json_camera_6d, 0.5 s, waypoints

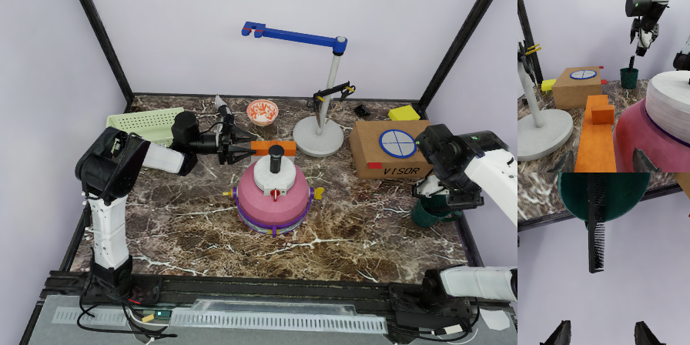R 514 48 762, 67 31 67, 10 -94 33, 50. L -19 -78 883, 100 2 -2, -3 84 -55, 44. Camera 863, 0 -56 -83
{"right": {"position": [0.514, 0.048, 0.762], "rotation": [-0.731, 0.151, 0.666, 0.103, -0.939, 0.327], "gripper": 0.050}, "left": {"position": [-0.019, -0.078, 0.883], "rotation": [-0.006, -0.548, -0.837, -0.032, 0.836, -0.547], "gripper": 0.044}}

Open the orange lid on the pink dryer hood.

{"right": {"position": [0.514, 0.048, 0.762], "rotation": [-0.730, 0.152, 0.666, 0.103, -0.939, 0.327], "gripper": 0.050}, "left": {"position": [-0.018, -0.076, 0.895], "rotation": [0.001, -0.575, -0.818, -0.027, 0.818, -0.575], "gripper": 0.024}}
